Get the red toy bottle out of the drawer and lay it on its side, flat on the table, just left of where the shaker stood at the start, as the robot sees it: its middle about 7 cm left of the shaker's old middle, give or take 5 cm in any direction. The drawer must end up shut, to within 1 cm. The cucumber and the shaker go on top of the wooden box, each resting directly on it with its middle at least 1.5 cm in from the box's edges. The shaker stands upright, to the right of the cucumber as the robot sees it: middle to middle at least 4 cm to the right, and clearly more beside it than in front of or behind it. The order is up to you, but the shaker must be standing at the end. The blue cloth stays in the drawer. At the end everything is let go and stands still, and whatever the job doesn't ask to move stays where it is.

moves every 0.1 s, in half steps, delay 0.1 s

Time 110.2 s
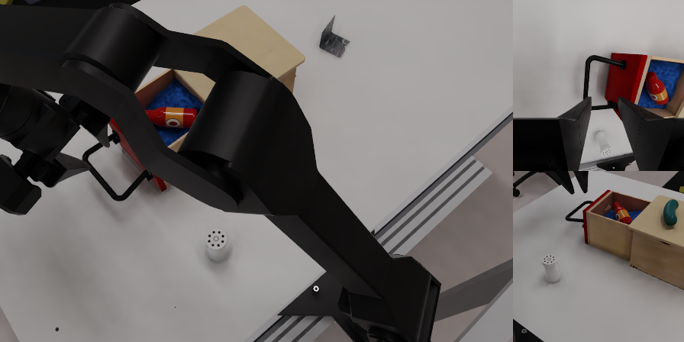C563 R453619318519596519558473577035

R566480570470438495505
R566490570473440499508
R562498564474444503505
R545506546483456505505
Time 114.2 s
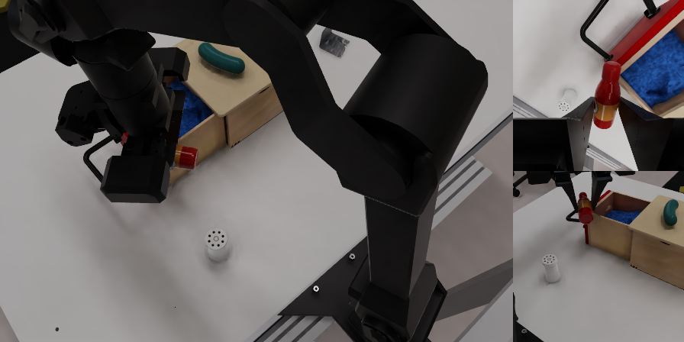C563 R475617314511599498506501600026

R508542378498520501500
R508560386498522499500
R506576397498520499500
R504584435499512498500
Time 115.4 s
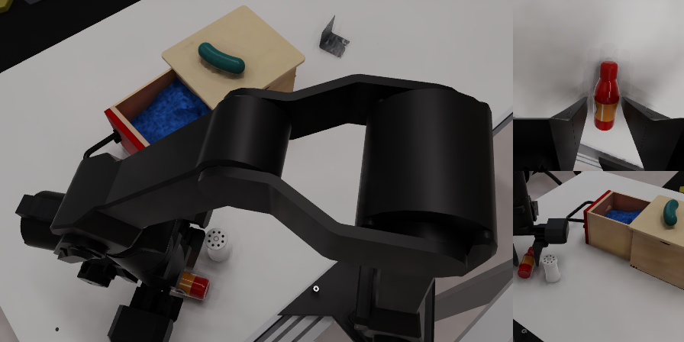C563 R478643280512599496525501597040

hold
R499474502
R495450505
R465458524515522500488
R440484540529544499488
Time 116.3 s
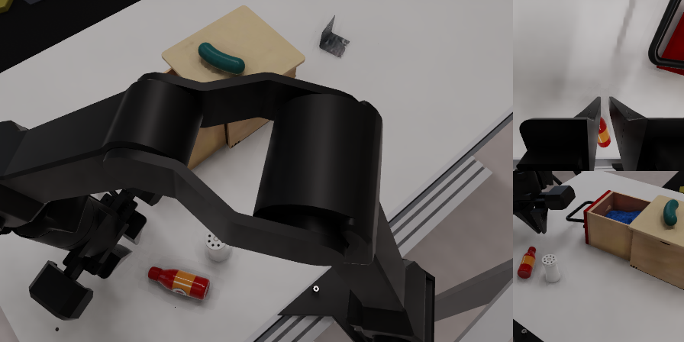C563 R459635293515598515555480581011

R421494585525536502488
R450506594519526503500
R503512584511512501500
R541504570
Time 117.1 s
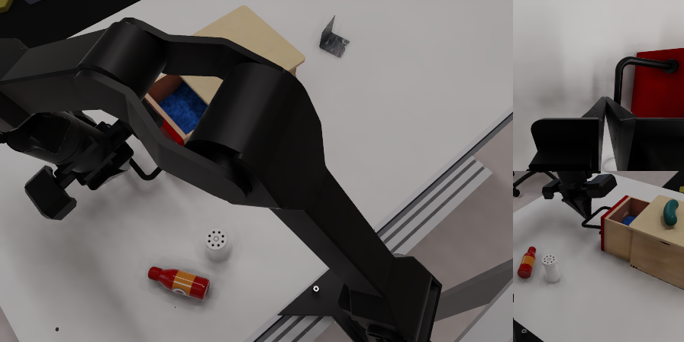C563 R457636321519595526572469562000

R562500554
R557500551
R543500538
R529498525
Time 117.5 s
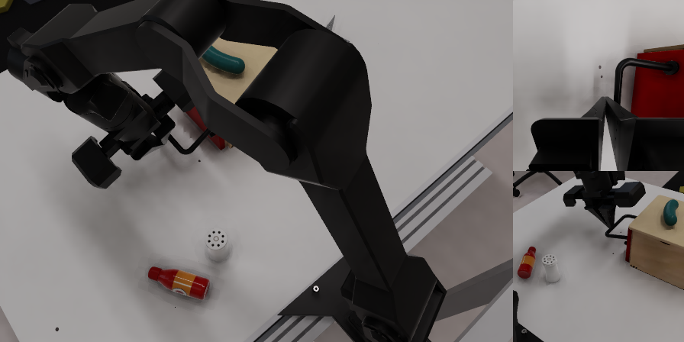C563 R468636331519595526572469562000

R513500511
R505500505
R505500505
R503498505
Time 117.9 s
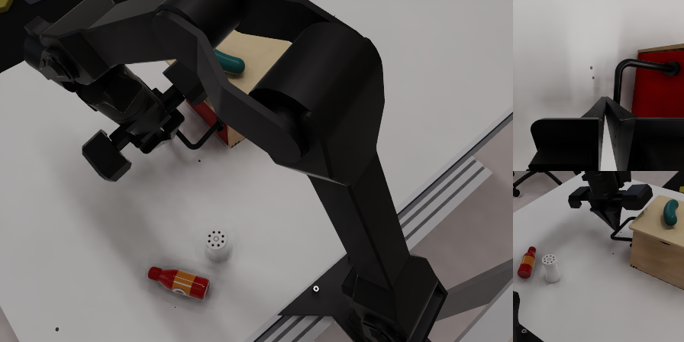C563 R471637333517595525572471563000

R505498505
R505498505
R503498505
R505498503
R504484483501500498514
R502470460501500498505
R522466424498494507515
R542472398492488519507
R556480390490484525526
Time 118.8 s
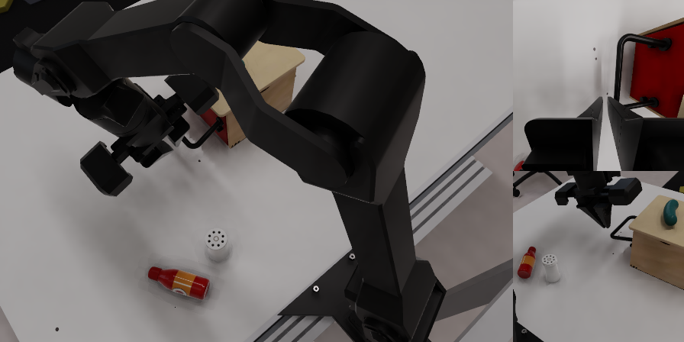C563 R474631323515595526571471564013

R560484387490484525512
R564488390488484524523
R563488393488484524513
R549490417489488520515
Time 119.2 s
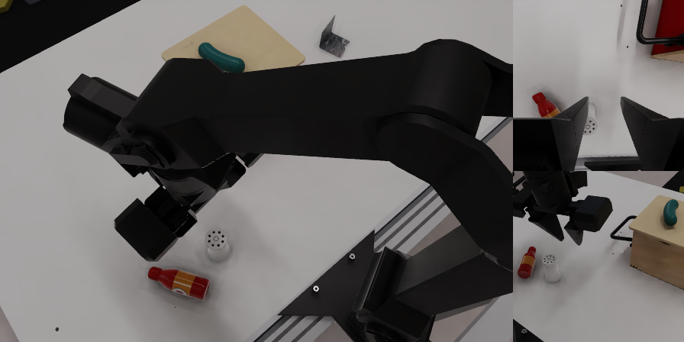C563 R486627301495598519567489573045

R534494440491492513500
R516496473496498507500
R506500490
hold
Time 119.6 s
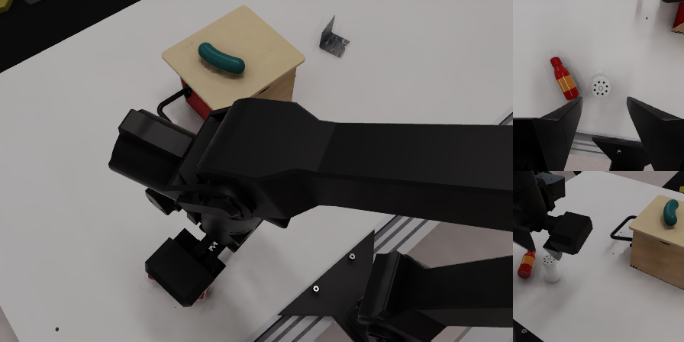C563 R492626291487598513564499577054

hold
hold
R492524500500498500500
R484548502
R486560504
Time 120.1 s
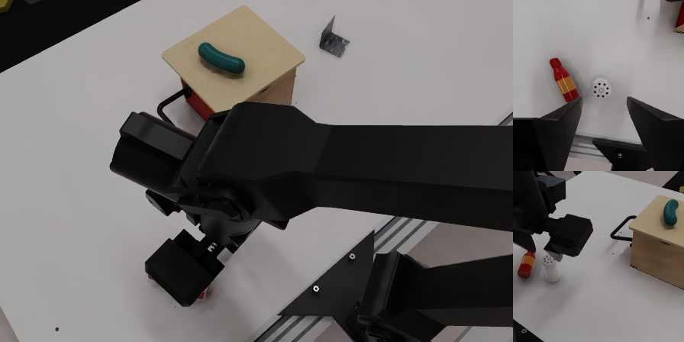C563 R491629291486598513564499577054

R489556505
R495536503
R497518503
R497506503499498502466
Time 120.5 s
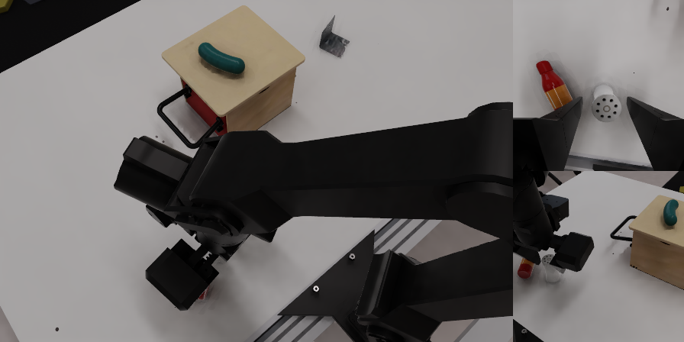C563 R489638292486598513564499577054

R500504500498498501466
R500500500500500500480
R499500498500500500495
R500500500500500500495
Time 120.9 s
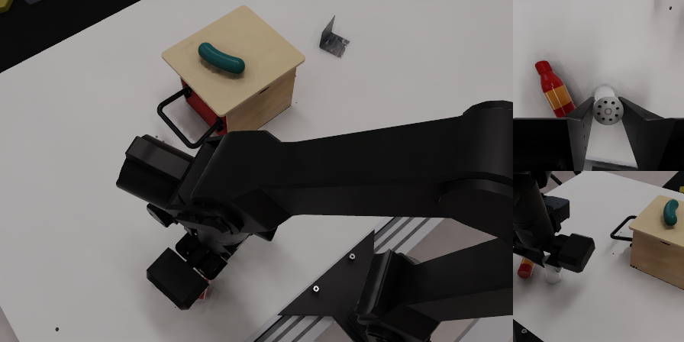C563 R489638292486598512563500577026

R500500500500500500495
R500480500500500500504
R502460499
R500444500
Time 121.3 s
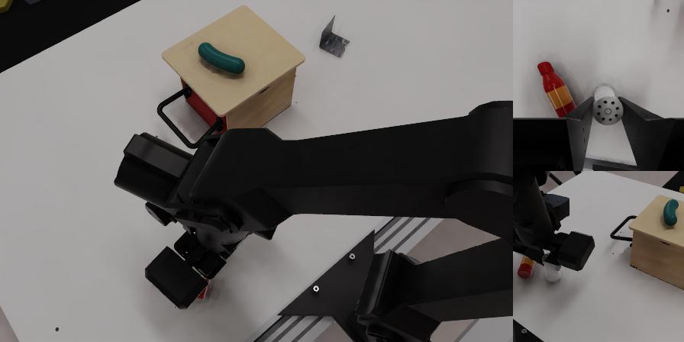C563 R489637292485598512564500577026

R502440499
R498460501
R500486500
hold
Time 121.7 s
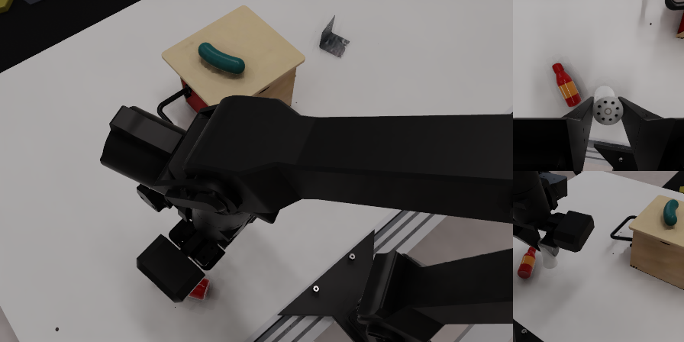C563 R489627292486598512564500577026

hold
R504484524502504499500
R508470547502508499500
R515448581502512499500
R522436600501514498500
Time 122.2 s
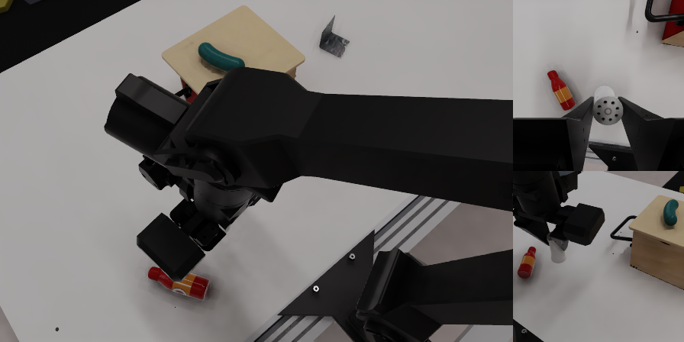C563 R490623299487598513567499574026

R525428611501516498500
R525426611502518499500
R525428613502516499500
R526432615502516499500
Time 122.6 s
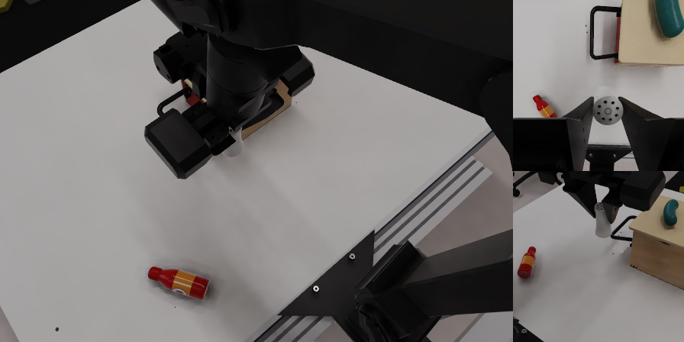C563 R494609321489598516575498566026

R525444622500516500500
R526458625501518502500
R526494625499518502500
R526524623499518502500
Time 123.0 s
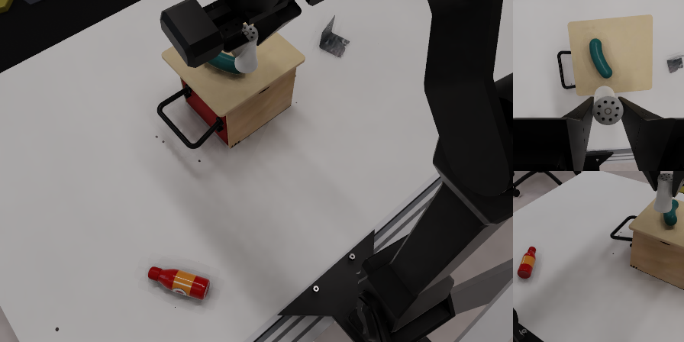C563 R499600346490598517582498557026

R519548596499514502500
R512556571501510502500
R505546534
R501532512
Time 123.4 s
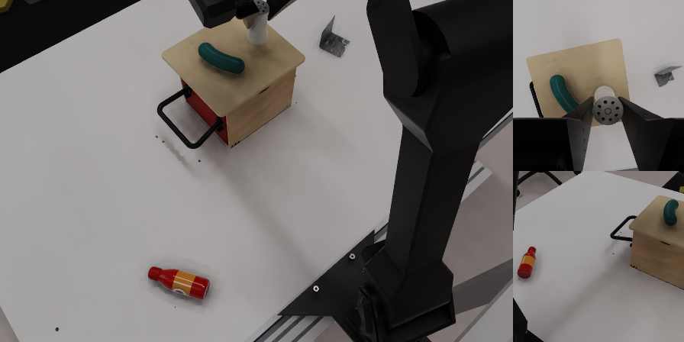C563 R503609363490598517587500549026

R498516501500500500522
R499506498500500500522
R500500500500500500515
hold
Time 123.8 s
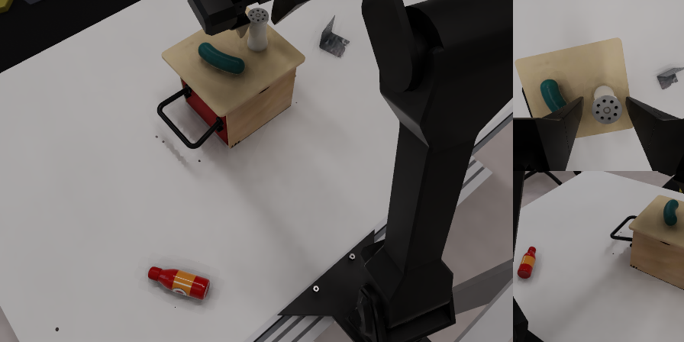C563 R503613363490598517587500549050

hold
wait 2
R501484496500500500506
R502470493500500500506
R506448490500500500515
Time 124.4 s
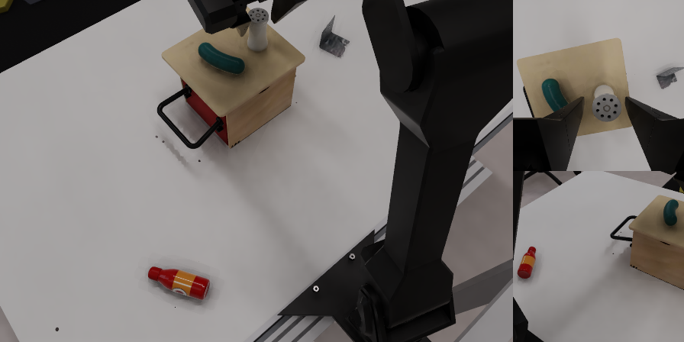C563 R503612363490598517587500549050

R507438488500500500511
R506444490501500502511
R504460493
R503480495
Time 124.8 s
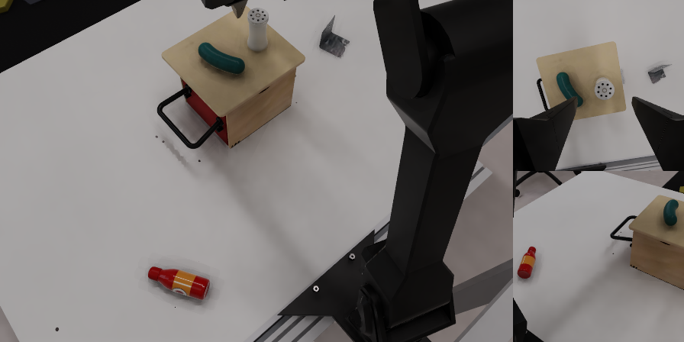C563 R504600361490598517587500549068

R501494498
hold
hold
hold
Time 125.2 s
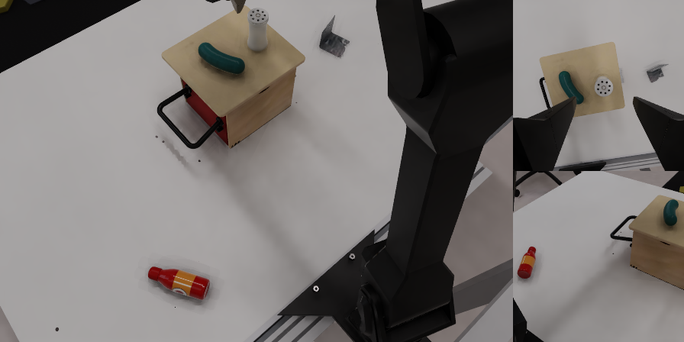C563 R504598361490598517587501549070

hold
hold
hold
hold
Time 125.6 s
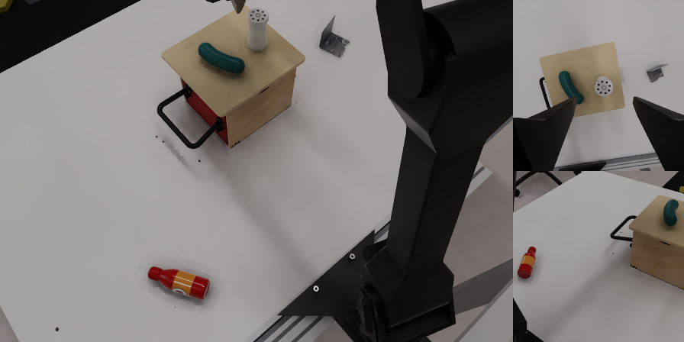C563 R504598361490598517587501549070

hold
hold
hold
hold
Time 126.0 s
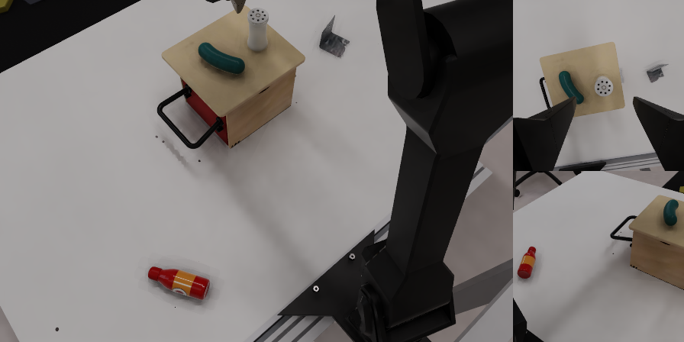C563 R504598361490598517587501549070

hold
hold
hold
hold
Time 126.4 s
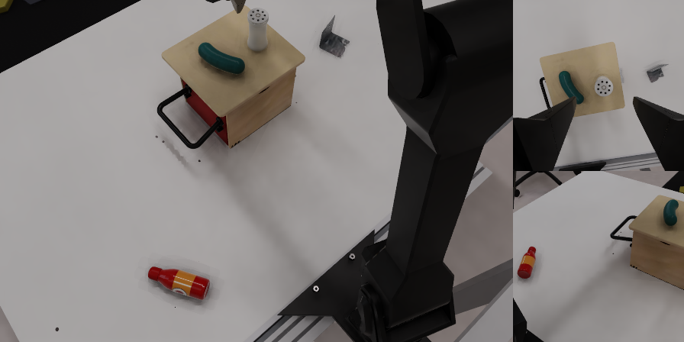C563 R504598361490598517587501549070

done
